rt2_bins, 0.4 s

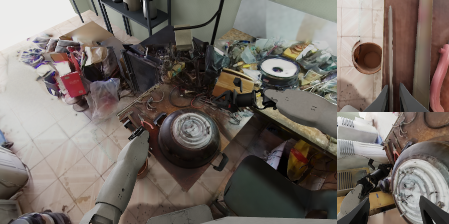R 548 -256 287, 42 74 -52, 1 -58 -82, 60. L 602 151 15, 48 17 -86, 54 -83 14, 14. Base. Head -12 58. Camera 170 46 915, 52 -10 -85, -22 -98 -2

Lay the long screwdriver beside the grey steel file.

0 128 128 128 128 128 128 85 125 127 129 128 129 128 218 128 128 128 128 128
